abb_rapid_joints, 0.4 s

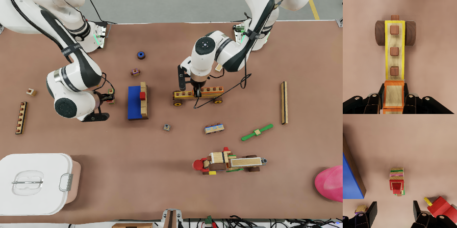R joints -5 25 26 -113 0 106 18, 420 -335 109, -54 -3 -84, 7 -100 -1, 63. L joints -45 18 0 -127 2 144 40, 391 139 88, -1 1 -100, -100 -5 1, 32. Camera 830 28 933, -35 -2 -94, 0 100 -2
T_ROB_R: MoveAbsJ [-5.1,25.3,26.1,-112.6,-0.2,105.6,18.4], vmax, fine, tool0;
T_ROB_R: g_MoveTo 63.4;
T_ROB_L: MoveAbsJ [-45.0,18.2,-0.3,-126.6,1.8,143.9,40.4], vmax, fine, tool0;
T_ROB_L: g_MoveTo 31.7;

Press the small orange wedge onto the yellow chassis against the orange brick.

T_ROB_R: g_MoveTo 64.0;
T_ROB_L: MoveAbsJ [-45.1,18.0,-0.3,-126.5,1.8,144.4,40.3], vmax, fine, tool0;
T_ROB_L: g_MoveTo 0.0;
